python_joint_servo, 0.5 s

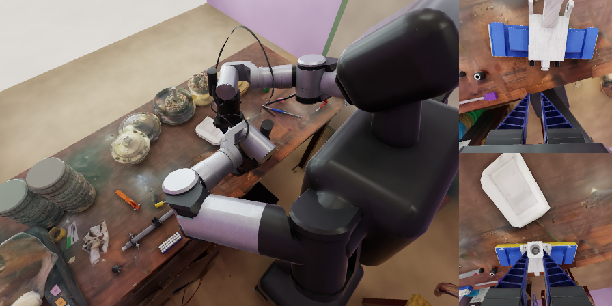R joints -83 -17 62 -38 -75 81 -30, 465 -58 91, 1 0 -100, -38 -92 -1, 28. L joints -71 40 -78 -113 58 77 16, 301 34 83, 17 -11 -98, -32 -95 5, 24. Camera 49 386 910, 37 -39 -85, -72 -69 0
right.servo_j([-1.452, -0.296, 1.091, -0.656, -1.317, 1.422, -0.529])
right.gripper.move(0.028)
left.servo_j([-1.247, 0.706, -1.356, -1.978, 1.013, 1.345, 0.273])
left.gripper.move(0.024)

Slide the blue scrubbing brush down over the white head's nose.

right.gripper.move(0.000)
left.servo_j([-1.208, 0.930, -1.311, -2.000, 1.188, 1.309, 0.441])
left.gripper.move(0.058)
